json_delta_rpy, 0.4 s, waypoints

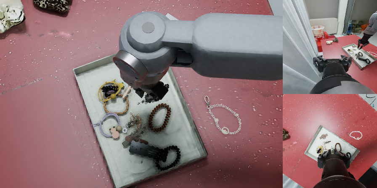R 399 -17 66, 0 0 -100, -79 -61 0, 14. L 300 345 213, 78 -21 -59, -27 -96 -2, 102. Camera 109 69 1021, 30 -8 -95, -26 -97 0

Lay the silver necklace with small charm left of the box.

{"right": {"position": {"x": 13.5, "y": 158.0, "z": -3.9}, "rotation": {"roll": 8.3, "pitch": -3.5, "yaw": 20.6}, "grip": 0.08}}
